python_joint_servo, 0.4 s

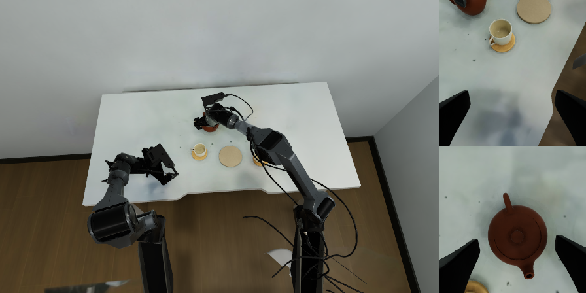R joints 51 142 -123 -17 52 31, 461 54 66, 40 12 -91, 26 -97 -1, 97. L joints 24 71 -29 -45 50 98, 223 235 136, 31 -49 -82, -86 -52 -2, 100. Camera -186 48 1072, 45 -3 -89, -7 -100 -1
right.servo_j([0.896, 2.485, -2.145, -0.297, 0.902, 0.548])
right.gripper.move(0.097)
left.servo_j([0.413, 1.238, -0.504, -0.781, 0.880, 1.715])
left.gripper.move(0.100)

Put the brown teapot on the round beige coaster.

right.servo_j([0.876, 2.595, -2.227, -0.293, 0.866, 0.534])
